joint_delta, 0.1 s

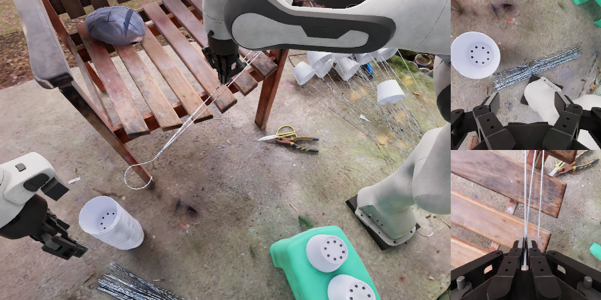R joints 36 13 6 -80 -3 93 59, 471 -71 458, 2 -1 -100, -88 -47 -1, 3. L joints -7 -47 -3 -138 -11 79 10, 231 395 442, -24 -10 -97, -88 -41 26, 73. Camera 18 156 969, 42 -22 -88, -45 -89 0

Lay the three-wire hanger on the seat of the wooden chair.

R486572497603507464450497 L500500500500500500500501
